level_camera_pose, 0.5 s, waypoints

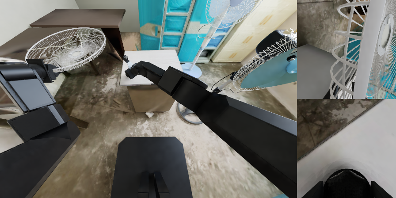R -147 455 488, -57 68 45, 61 -1 79, 47. L -488 317 362, 0 61 79, -1 -79 61, 15. Base. Camera 486, 0 87 50, 100 0 0
R463614372443568545561499579047 L378579340500561579499421561015 B500500500

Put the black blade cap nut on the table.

R483608376449567553571499570003 L378579341501562578499422562000
